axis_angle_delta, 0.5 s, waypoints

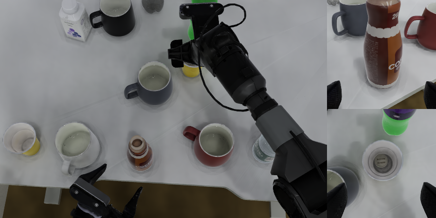R 431 -75 169, 45 6 -89, 14 -99 0, 79. L 158 81 77, 80 -43 -43, -47 -88 0, 87. Camera 20 -22 891, 36 2 -93, 6 -100 0

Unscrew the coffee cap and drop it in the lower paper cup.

right position: -0.1 -0.1 0.2; rotation: -0.58 -0.74 -0.35 0.5; gripper: 8.0
left position: 0.0 0.0 0.0; rotation: 0.85 -0.39 -0.35 0.1; gripper: 8.8
